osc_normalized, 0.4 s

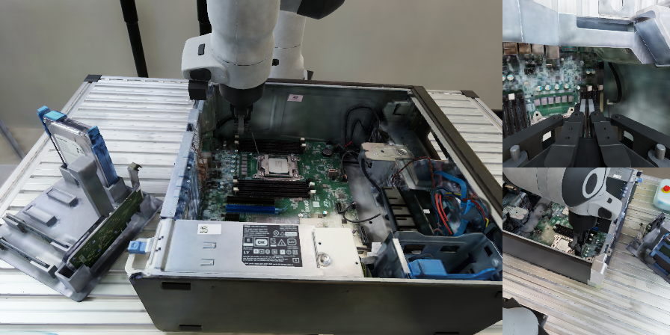R 298 6 102, -31 -10 -95, -89 -31 32, 1. Camera 753 162 459, -69 -19 -70, -32 95 5

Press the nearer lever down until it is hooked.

[-0.067, 0.183, -0.003, 0.002, -0.002, 0.004, 1.00]
